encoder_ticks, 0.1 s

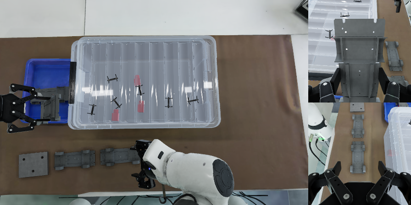R joints 45 -11 4 -132 48 143 -76, 320 88 235, -5 65 -76, 100 6 -2, 87. L joints 0 -10 10 -114 -41 94 107, 504 355 317, 4 -67 -74, -100 -6 1, 67. Camera 444 8 858, 14 0 -99, -1 -100 0
2561,1922,2099,546,2592,3671,1186,87,2044,1935,2160,746,1581,3122,3260,67

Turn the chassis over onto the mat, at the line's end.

2579,1848,1996,480,2863,3622,902,88,2028,1826,2155,572,1405,3136,3303,28
